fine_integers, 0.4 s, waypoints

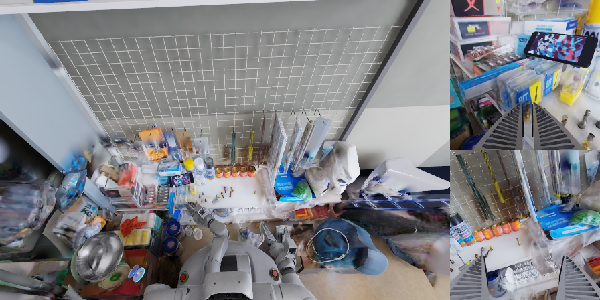R 337 -251 179, 93 2 -38, -10 -95 -28, 119. L 558 243 27, 67 65 -36, 71 -71 5, 14. Camera -51 -10 1281, 65 0 -76, -4 -100 -3
33720,-25106,17919,-24385,3606,-16385,11869,55759,24299,2687,-21206,-9154,-14785,1443

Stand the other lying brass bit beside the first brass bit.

33720,-25106,17919,-24385,3606,-16385,11869,55880,24430,2841,-21137,-9082,-14922,1377
